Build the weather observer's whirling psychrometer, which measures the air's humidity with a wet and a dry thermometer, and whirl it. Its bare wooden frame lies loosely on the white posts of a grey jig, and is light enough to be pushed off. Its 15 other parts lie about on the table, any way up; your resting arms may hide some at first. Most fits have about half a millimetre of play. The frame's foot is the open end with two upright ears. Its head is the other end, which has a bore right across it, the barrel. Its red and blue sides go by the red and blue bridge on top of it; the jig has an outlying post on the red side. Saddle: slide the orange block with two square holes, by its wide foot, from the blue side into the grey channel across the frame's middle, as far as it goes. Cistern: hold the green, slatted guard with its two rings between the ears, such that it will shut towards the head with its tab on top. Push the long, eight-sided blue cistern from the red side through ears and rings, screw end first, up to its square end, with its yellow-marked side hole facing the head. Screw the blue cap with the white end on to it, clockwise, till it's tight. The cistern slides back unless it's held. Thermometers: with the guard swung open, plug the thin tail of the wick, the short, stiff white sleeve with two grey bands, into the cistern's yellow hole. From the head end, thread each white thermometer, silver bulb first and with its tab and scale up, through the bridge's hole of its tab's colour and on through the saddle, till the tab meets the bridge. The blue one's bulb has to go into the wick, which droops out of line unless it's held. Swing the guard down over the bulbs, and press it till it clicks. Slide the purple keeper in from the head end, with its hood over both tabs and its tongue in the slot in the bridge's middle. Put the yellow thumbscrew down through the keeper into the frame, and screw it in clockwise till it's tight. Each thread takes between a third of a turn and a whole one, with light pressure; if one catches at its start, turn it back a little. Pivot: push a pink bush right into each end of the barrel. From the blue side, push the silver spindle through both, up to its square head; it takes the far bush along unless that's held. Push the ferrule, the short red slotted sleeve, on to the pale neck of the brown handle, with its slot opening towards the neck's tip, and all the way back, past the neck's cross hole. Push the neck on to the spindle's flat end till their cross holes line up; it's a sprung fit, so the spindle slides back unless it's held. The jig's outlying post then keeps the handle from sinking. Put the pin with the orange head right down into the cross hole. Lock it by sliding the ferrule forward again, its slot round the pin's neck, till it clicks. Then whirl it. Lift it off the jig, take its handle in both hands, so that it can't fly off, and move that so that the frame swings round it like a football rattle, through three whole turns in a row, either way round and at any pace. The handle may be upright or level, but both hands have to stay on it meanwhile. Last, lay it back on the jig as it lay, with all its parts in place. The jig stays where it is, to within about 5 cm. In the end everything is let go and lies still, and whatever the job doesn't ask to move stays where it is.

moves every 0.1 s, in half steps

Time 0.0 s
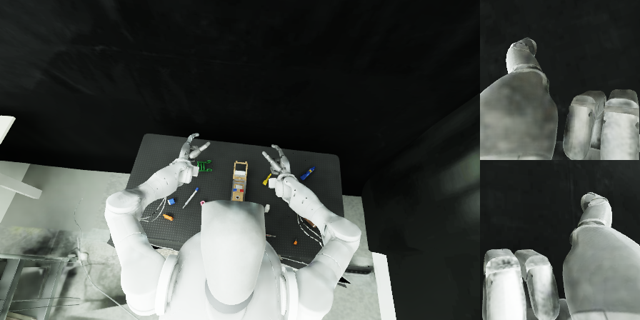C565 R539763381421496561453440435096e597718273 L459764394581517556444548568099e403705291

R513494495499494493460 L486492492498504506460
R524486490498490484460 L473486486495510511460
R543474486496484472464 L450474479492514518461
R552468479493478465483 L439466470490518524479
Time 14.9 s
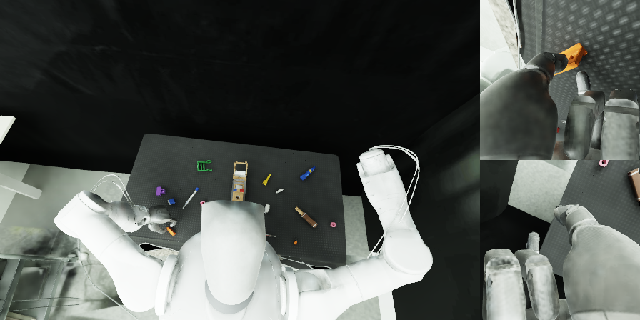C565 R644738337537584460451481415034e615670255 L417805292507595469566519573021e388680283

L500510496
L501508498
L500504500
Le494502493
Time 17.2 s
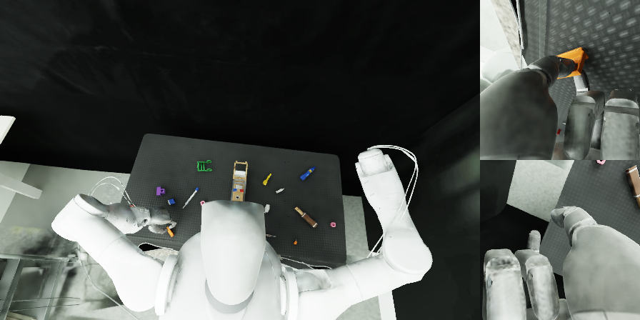C565 R641738337535585461450481415023e615671256 L418804291507595468566519573005e386680280

R437526510502506512495 L524450525503492499498
R416534514503508514500 L548452546503484499498
R397540517504508517500e487498525 L568462566504478500498
R387544520505510519500e484494532 L583470576505474498498
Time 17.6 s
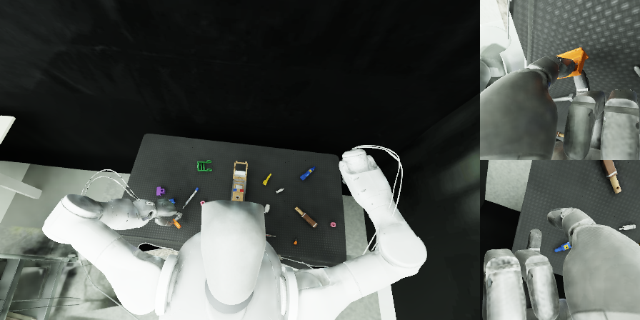C565 R622746341522589461447478418019e613672260 L429795302512595472555517581005e386674279

R384542523505510519500 L588474579505472498498
R383544520503510519500 L587476578505472498498
R384544518503510519500 L587476576505474498498
R383546520505510519500 L587476576504474500498
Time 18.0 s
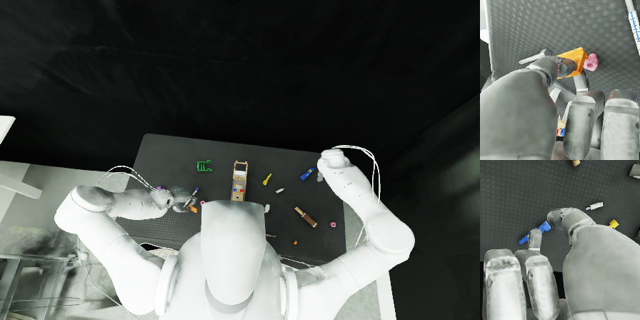C565 R597755345506593463444472422019e609674268 L448790319518596479537513592005e392674286

R383546520505510519500e465494548 L587476576504474500498
R383546520505508519500e456488553 L589476577505474498498
R382542522505508519500 L589476577505472498498
R381546519503510519500 L588476574503472499498
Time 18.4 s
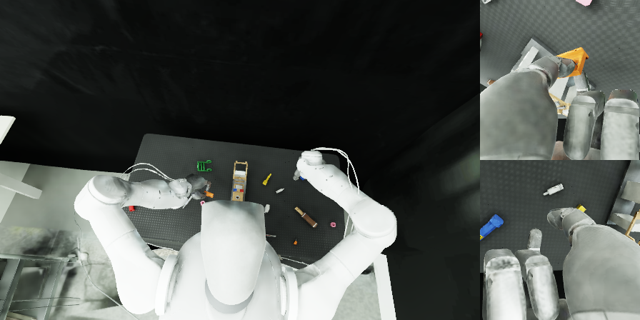C565 R572765350489594467443467425019e601674278 L467784336523596486517510598005e401675295

R383546520505510519500 L588478574503474499498
R381544519505510519500e444508550 L589478577505474498498
R381544519503510519500e437510552 L575488558504480500498
R380544521505508519500 L559500540503486499498e561506530
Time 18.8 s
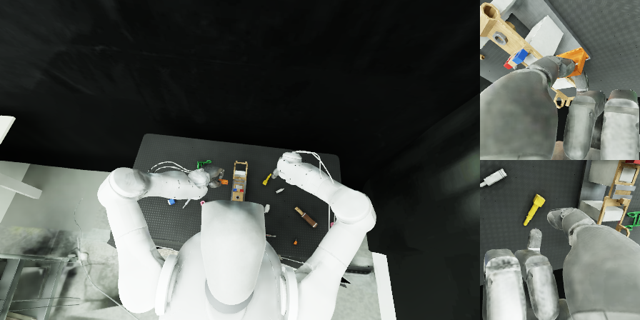C565 R547774354473592472443461428019e589678288 L483781350526596493500507600005e413678302

R382546517504510521500 L535512519501492498498e548504520
R382546517504510521500e431530540 L522516505
R403538513504508517500e431516534 L509510499
R423528513504506510500
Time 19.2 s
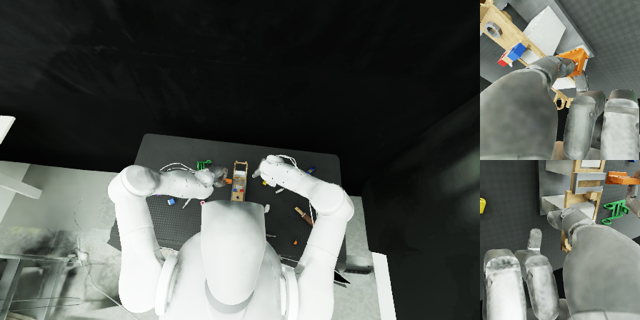C565 R525783358459588477443455431019e578684295 L487784351526596494498507600005e419679305

R460516507
R487504499 Le507494503
Le507494503
hold
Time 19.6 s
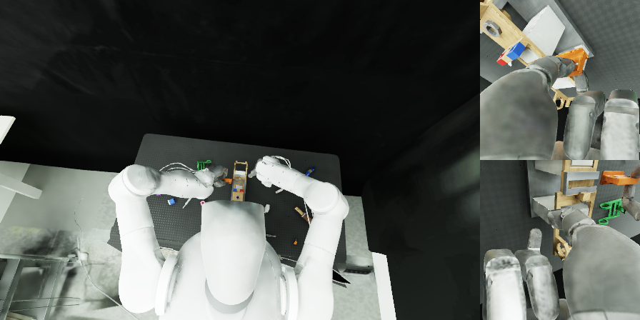C565 R521784358458588477444455431019e575686296 L487783351526596494497507600005e420678305

hold
hold
hold
hold
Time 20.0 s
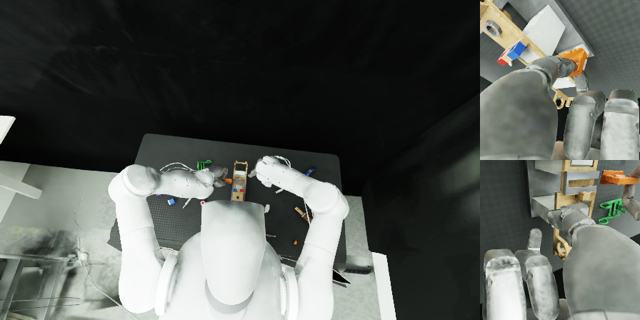C565 R521784358458588478443455431019e575686296 L487783351526596494497507600005e420678305

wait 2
L505500504500498500498
L508502508499494497498
L505502504
hold
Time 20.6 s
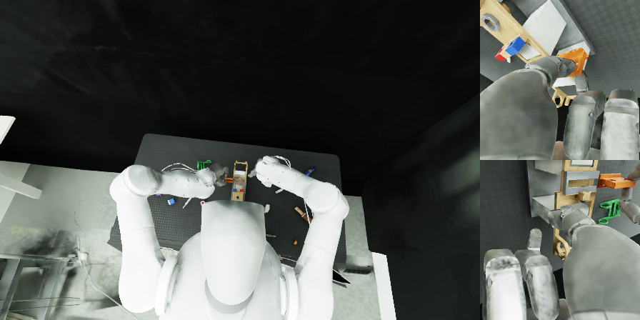C565 R521784358458588478443455431019e575686296 L488784352528596494495507600005e420679305

hold
hold
L504500500
L512500498
L507500499
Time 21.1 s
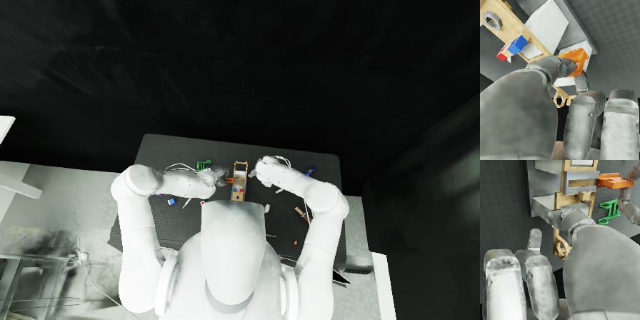C565 R521784358458588478443455431019e575686296 L489783352528596494495507600005e421679306

hold
hold
hold
L504500500
L509500499
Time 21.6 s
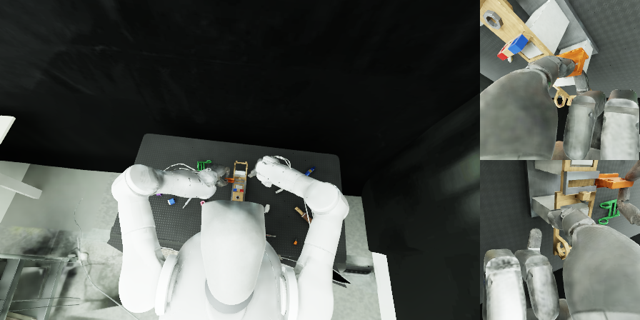C565 R521784358458588478443455431019e575686296 L490783352528596494495507600005e422679306

L509500499
L509500499
L507500499e519490506
L503502497e517490505
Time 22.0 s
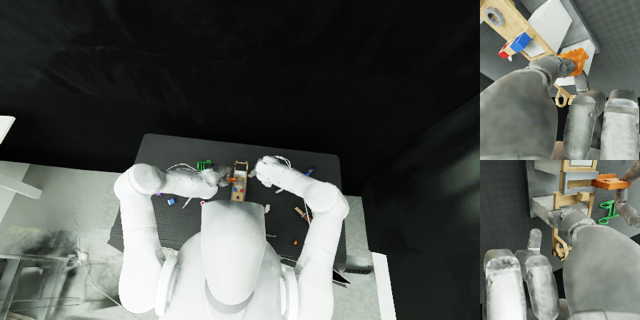C565 R521784358458588478443455431019e575686296 L491783352528596495495507600005e424678306

hold
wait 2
L504500500
L512500498
L514500497
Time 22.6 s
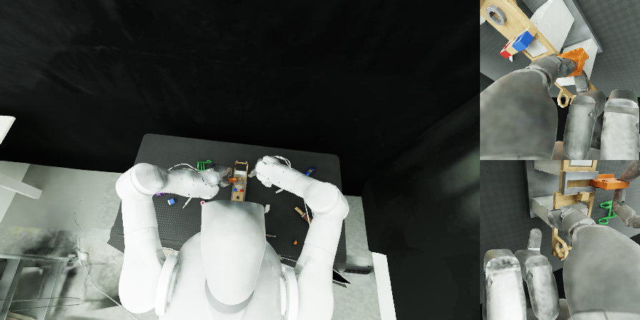C565 R521784358458588478443455431019e575686296 L493783352528596495495507600005e426678307

L512500498e524490506
L512500498e528486505
L513500499
L513500499
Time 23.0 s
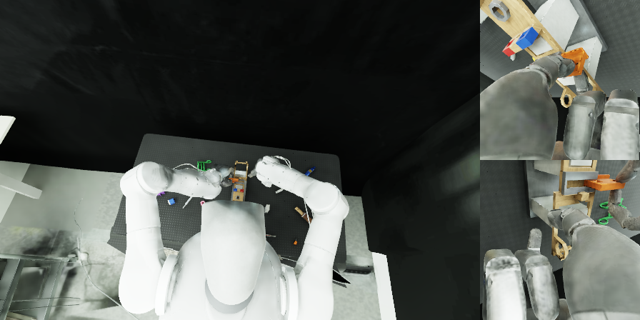C565 R521784358458588478443455431019e575686296 L495783351528596495495507600005e430676308

L512500498
L512502497e526490505
L512502498e531488504
L510500498
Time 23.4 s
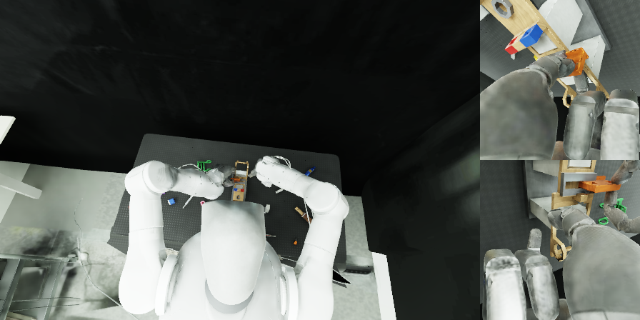C565 R521784358458588478443455431019e575686296 L497783352528596495494507600005e433675308

L505500498
hold
hold
L494500500
L488500502
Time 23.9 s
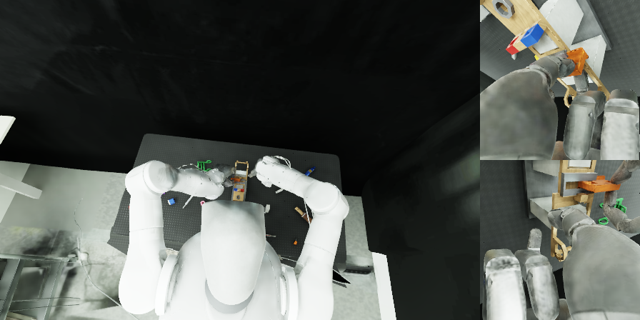C565 R521784358458588478443455431019e575686296 L498783351528596495495507600005e434675308

L490500502
hold
Le508496501
Le508496501
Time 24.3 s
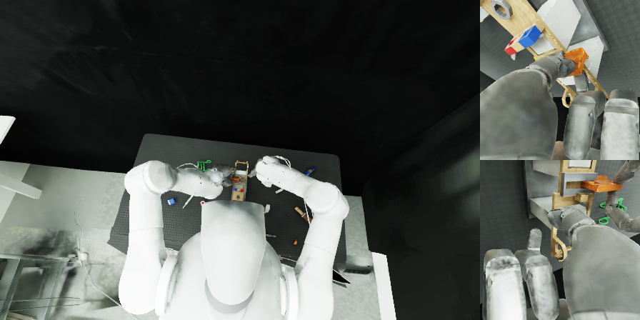C565 R521784358458588478443455431019e575686296 L496783352528596494495507600005e433674308

hold
hold
hold
L507500499
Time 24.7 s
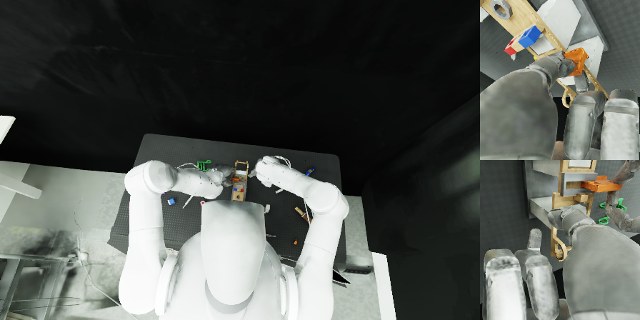C565 R521784358458588478443455431019e575686296 L496783352528596495495507600005e434674308

L514498497
L510498498
L503500497
L503502499e521490502
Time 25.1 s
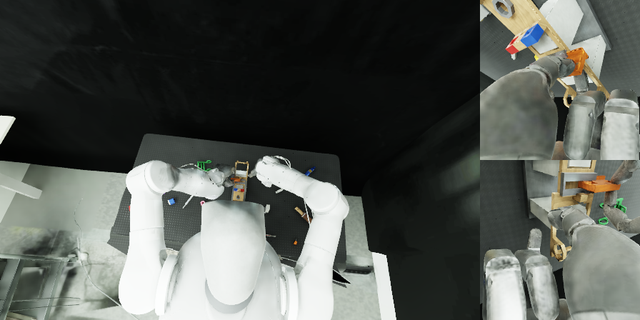C565 R521784358458588478443455431019e575686296 L498783351527596495494507600005e435674309

L503504499e525490502
L504502502
hold
L500500500
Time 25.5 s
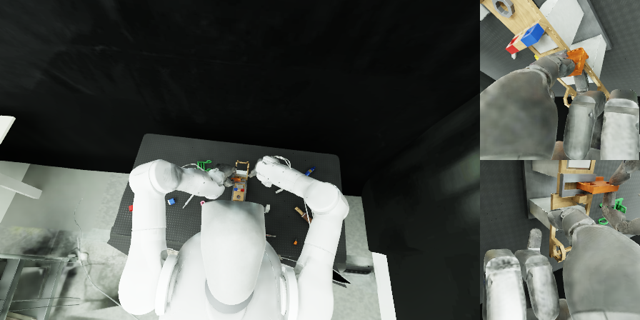C565 R521784358458588478443455431019e575686296 L498783352528596495495507600005e438673309

L500498500
L501498498
L501498498e513490499
L501500498e515492500
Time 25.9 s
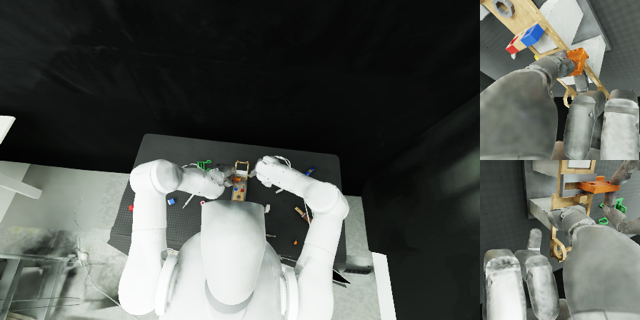C565 R521784358458588478443455431019e575686296 L498783352528596495494507600005e439672309

L503502499
hold
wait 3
L494500500
L488500502
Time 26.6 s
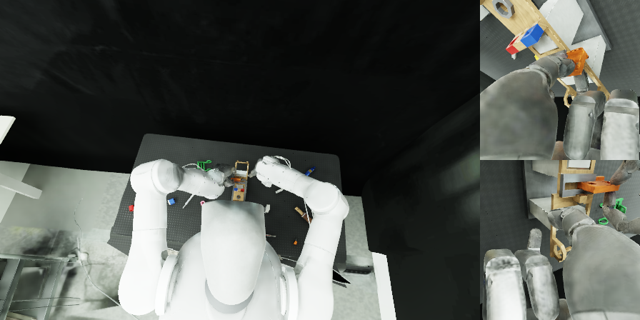C565 R521784358458588478443455431019e575686296 L497783352528596495495507600005e439672309

L490500502
L496500500
hold
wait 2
L506498500
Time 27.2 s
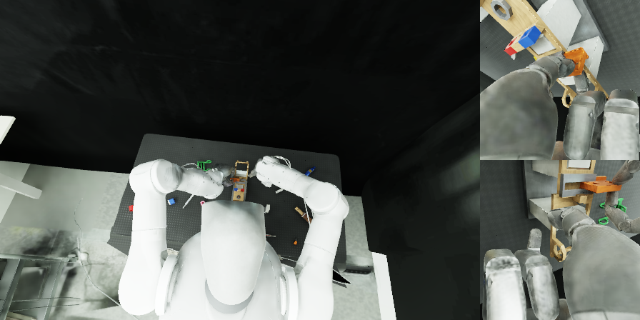C565 R521784358458588478443455431019e575686296 L497783352528596494495507600005e439671309

L513496499
L510498496
L504502495
L503504497
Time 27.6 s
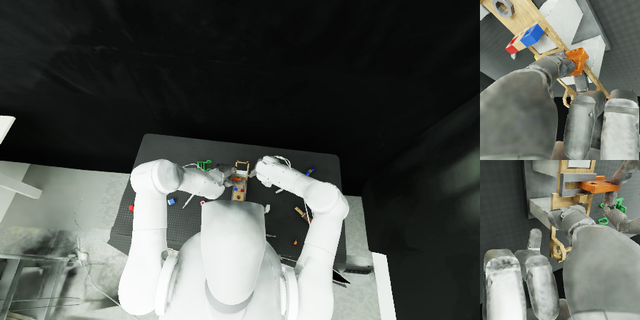C565 R521784358458588478443455431019e575686296 L498783352527596495494507600005e439671309

L503504499
L502504501
L503502503
L502500501
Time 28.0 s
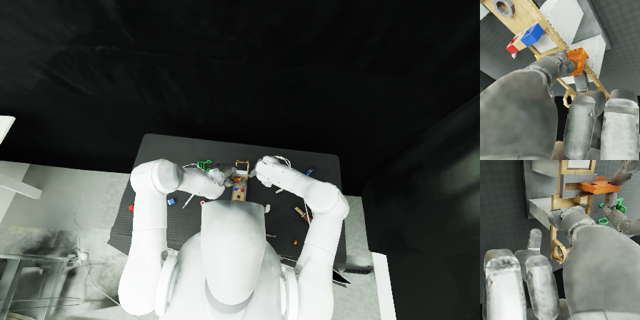C565 R521784358458588478443455431019e575686296 L498783352528596495495507600005e439671309

L500500500
L500500500
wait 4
L496500500
L491500501
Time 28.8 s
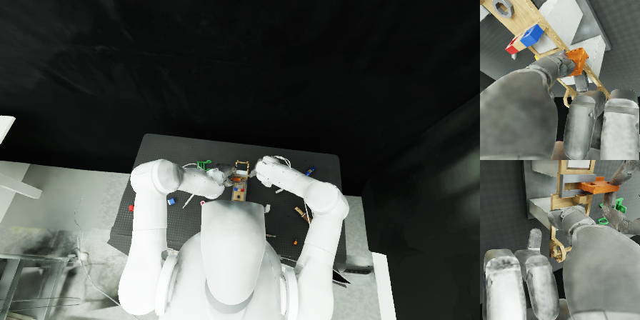C565 R521784358458588478443455431019e575686296 L497783352528596494495507600005e439672309

L493500501
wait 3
L504498500
L512494498
L508498497
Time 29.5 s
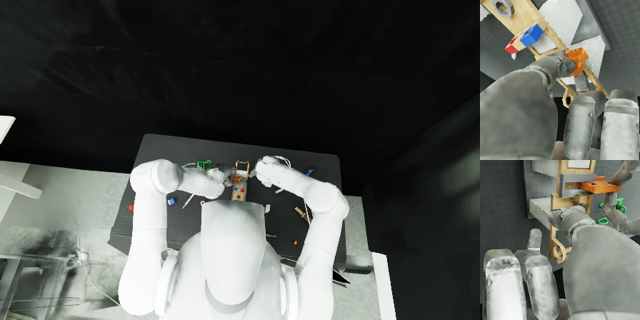C565 R521784358458588478443455431019e575686296 L498783352527596494495507600005e439671309

L504502495
L503504499
L502506501
L502504501
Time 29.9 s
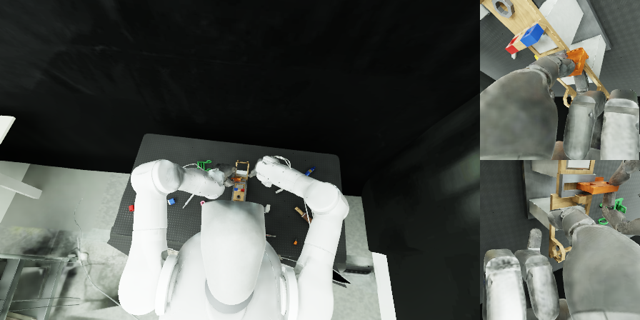C565 R521784358458588478443455431019e575686296 L498783352528596495495507600005e440672309

L501502503
L501500503
L502498501
L501496498
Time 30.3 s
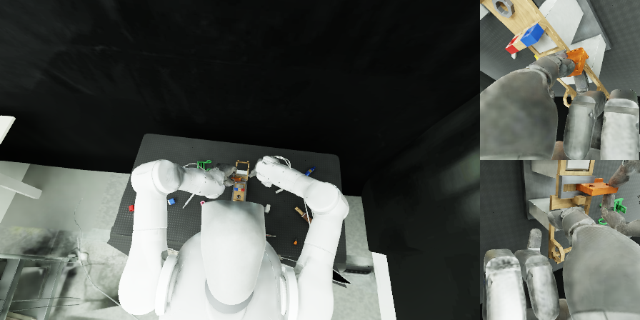C565 R521784358458588478443455431019e575686296 L498783352528596494495507600005e440672309

L500496496
L501500498
L500504500
hold
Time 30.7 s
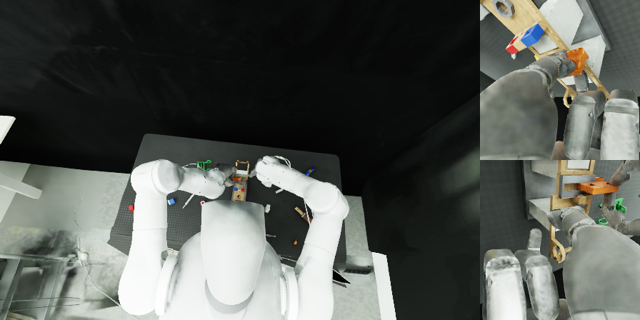C565 R521784358458588478443455431019e575686296 L498783352527596495495507600005e440672309

Le509496499
Le509496499
hold
hold
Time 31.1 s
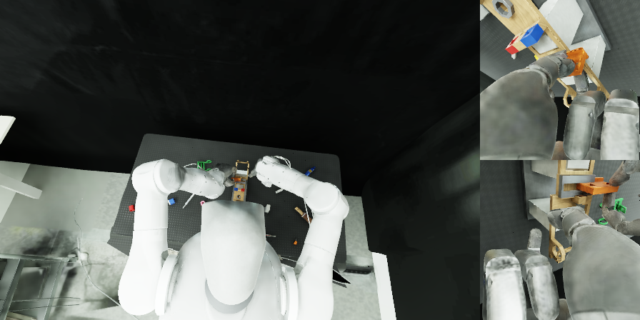C565 R521784358458588478443455431019e575686296 L498783352528596495495507600005e440671309

hold
L496500500
L488500502
L490500502
L496500500
hold
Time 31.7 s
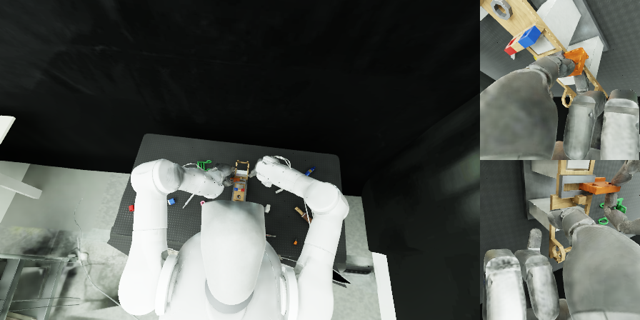C565 R521784358458588478443455431019e575686296 L497783352528596494495507600005e440671309

hold
R498510495492492508487
R493520491486486513487
R491530485481484518500
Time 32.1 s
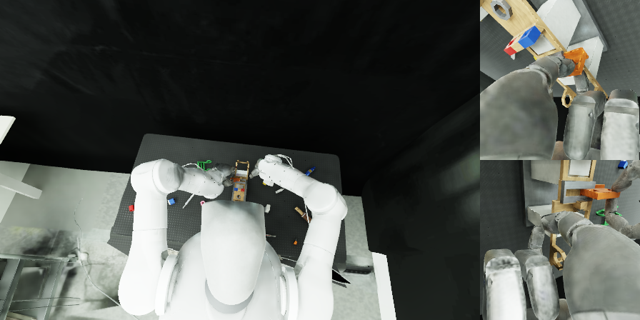C565 R521787357453583469452447431003e574689296 L497783352528596494495507600004e440671309

R487536484477480523505e471536507
R490528487484484517500e471528507
R491516492492490509500
R496508494496496505500
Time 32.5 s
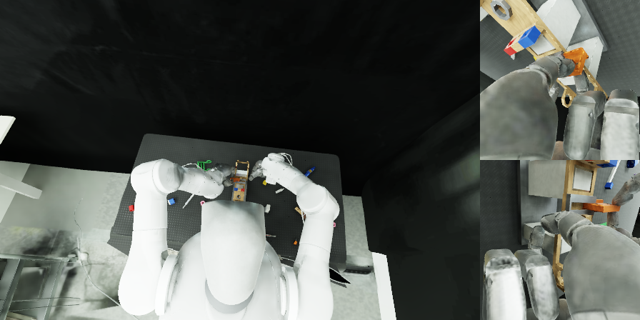C565 R519791355448574456464435433003e570694297 L497783352528596494495507600004e440671309

R497504497
hold
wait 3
R494500500
R489500500
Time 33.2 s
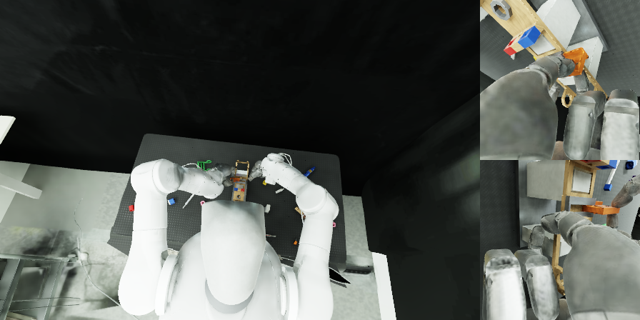C565 R518792355448573456465435433003e570695297 L497783352528596494495507600004e440671309

R493500501
hold
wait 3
L504500500
L511500500
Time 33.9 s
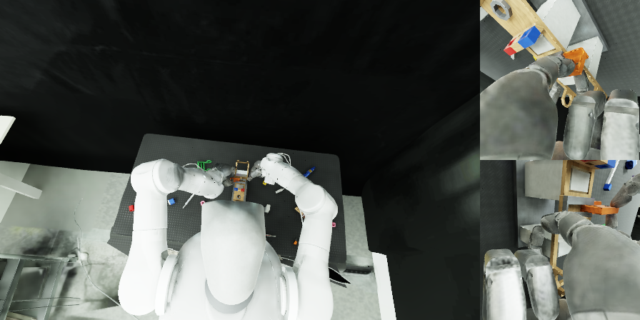C565 R518792355448573456465435433003e569695297 L497783352527596495495507600004e440671309

L513500499
L512500498502502501498
L514500497
L514500497
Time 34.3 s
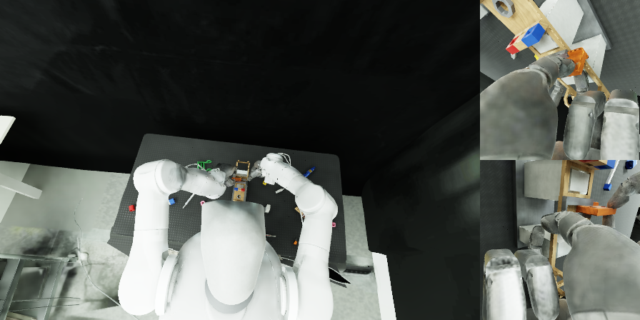C565 R518792355448573456465435433003e569695297 L499783352527596495495506600004e442671309

L510500498
hold
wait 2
L504500500
L511500500
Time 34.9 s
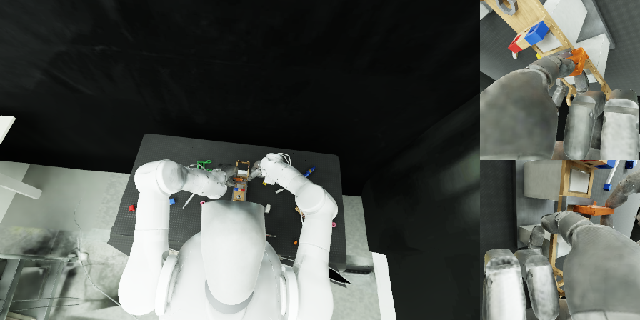C565 R518792355448573456465435433003e569695297 L501783352527596495496506600004e443671309

L513500499
L513500499
L512500498
L512500498
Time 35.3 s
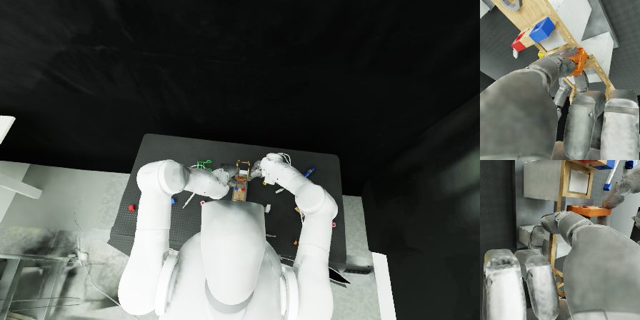C565 R518792355448573456465435433003e569695297 L503783352527596495495506600004e444672309

L514500497500502500498
L514500497
L510500498
L505500498
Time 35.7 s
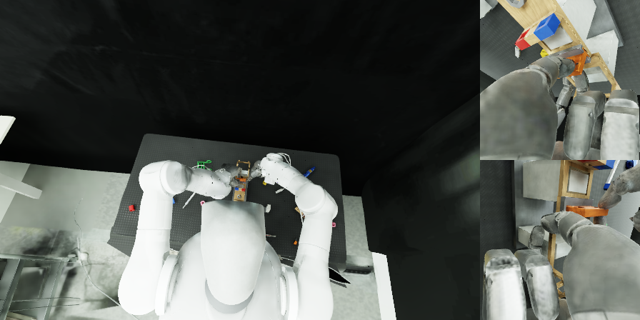C565 R518792355448573456465435433003e569695297 L505783352527596495496506600004e445672309

hold
hold
L500500500500500500514
L500500500500500500508
L498498499500500500511
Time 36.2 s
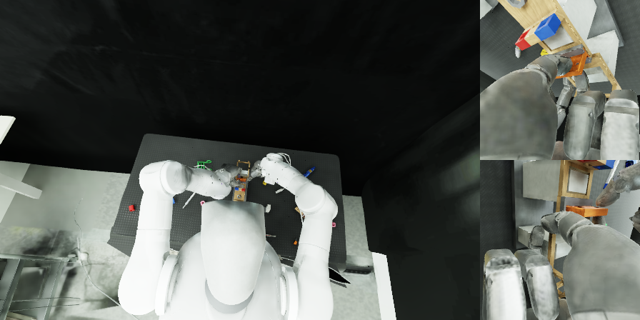C565 R518792355448573456465435433003e569695297 L505783352527596495496506600011e445672309

L496496500500500500507
L497498501500500500505
hold
hold
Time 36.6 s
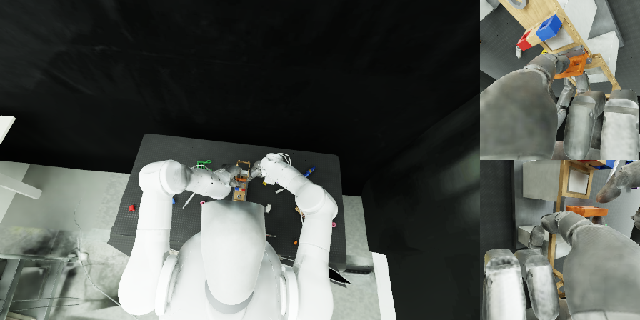C565 R518792355448573456465435433003e570694297 L505783351527596495496506600016e445671309

hold
R514488497 L493482506
R528474496 L488464512
R535462500 L465468531502498505512
R531456498 L443480543502496510512
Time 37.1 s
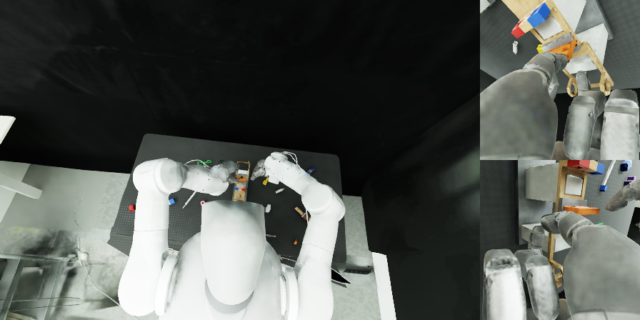C565 R522786354448573456465434433003e574690296 L499778355524597495495506600024e442668308

R519472501 L421504553503494514507
R508492501 L409524561502492516500
L405532560501492518500
L403532559501492518500
